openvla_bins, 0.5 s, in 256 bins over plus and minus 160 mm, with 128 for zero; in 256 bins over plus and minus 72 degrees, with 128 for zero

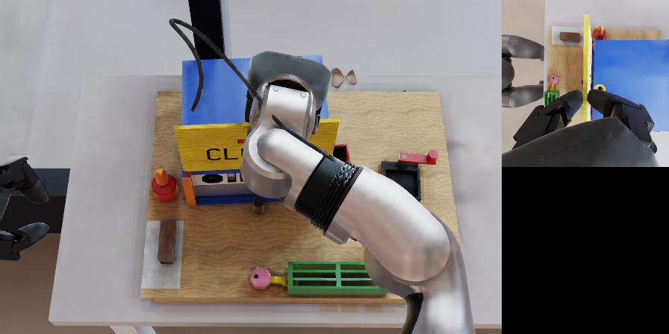R 9 -44 759, -25 52 82, -6 -85 53, 4, tips -10 72 123, -9 85 121, -47 34 57. L -244 52 763, 64 11 76, 0 -99 14, 22, tips 24 62 120, 28 91 124, 51 33 44. Camera 892, -1 -45 -89

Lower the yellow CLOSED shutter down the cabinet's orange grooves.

128 131 137 128 128 128 0 128 128 128 128 128 128 128 128 128 129 128 128 128 128 128 76 128 128 128 128 128 128 128 128 128
